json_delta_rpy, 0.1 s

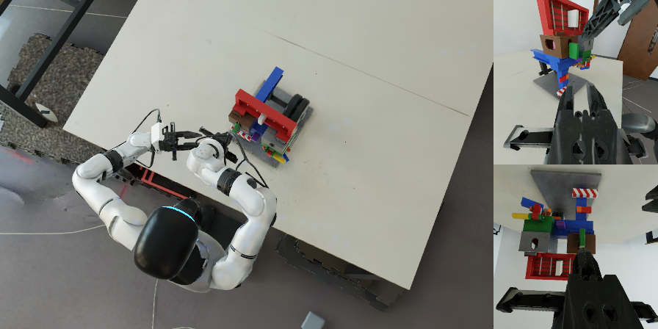R 339 20 221, 71 -11 -70, 14 99 -1, 0. L 305 107 158, 47 -88 0, -88 -47 6, 21. Camera 27 -169 1398, 21 9 -97, 41 -91 0

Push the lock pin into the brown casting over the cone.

{"right": {"position": {"x": 0.3, "y": -0.5, "z": -3.1}}}
